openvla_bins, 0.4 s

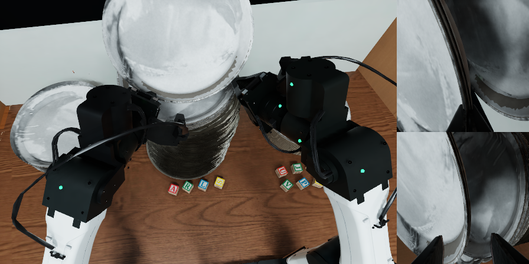R 86 -87 497, -46 -48 75, 50 55 66, 37. L -100 -75 522, 19 -60 78, -37 69 62, 4. Camera 912, -2 -46 -89

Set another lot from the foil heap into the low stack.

120 120 146 128 126 129 105 128 128 128 128 128 128 0
